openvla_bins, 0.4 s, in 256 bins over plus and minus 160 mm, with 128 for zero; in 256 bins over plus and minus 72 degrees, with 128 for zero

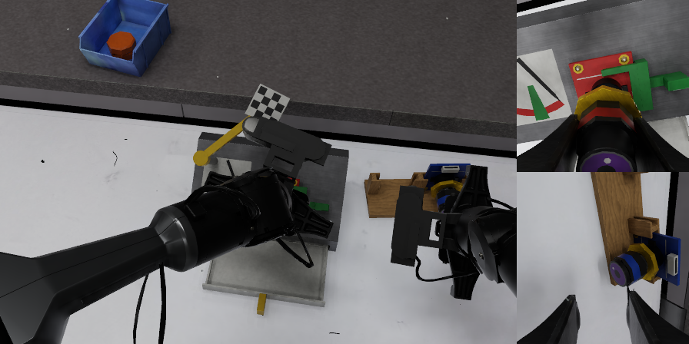R 256 72 741, 9 1 100, 13 -99 0, 31. L 19 38 742, 9 1 100, 92 39 -9, 34. Camera 758, 0 -58 -81

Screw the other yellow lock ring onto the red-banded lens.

128 128 128 128 128 128 76 128 129 129 128 128 128 0
